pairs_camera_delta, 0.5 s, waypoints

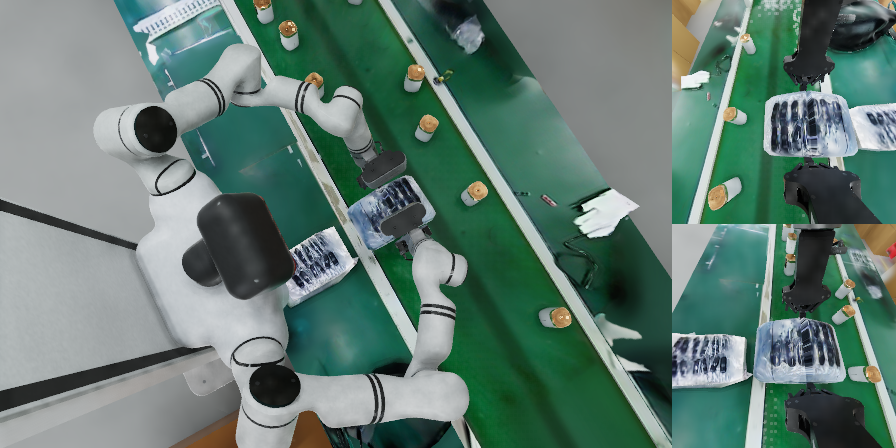R 183 25 1078, -2 -16 99, 86 -50 -7, 0. L 109 -103 1106, 29 36 89, -85 52 6, 0. Camera 1223, 0 -19 -98

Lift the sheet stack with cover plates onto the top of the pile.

R: position x=-121 y=+53 z=-20 rotation rx=-4.2 ry=-10.8 rz=+1.9 | L: position x=-106 y=+78 z=-25 rotation rx=-7.9 ry=-8.8 rz=+2.5
